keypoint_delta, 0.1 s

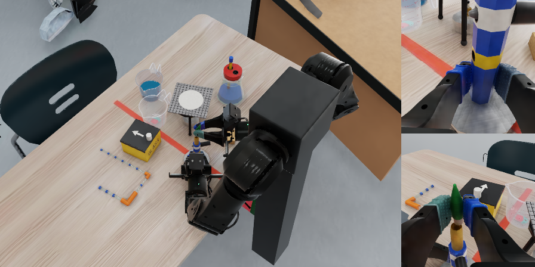R -1 1036 713, -100 8 3, 3 -1 100, 12. L -5 1168 712, 1 19 98, 100 0 0, 23. Camera 1206, 1 83 56, 100 -1 0

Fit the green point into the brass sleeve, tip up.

R502506495500500516499500492 L498503496475507499520507499
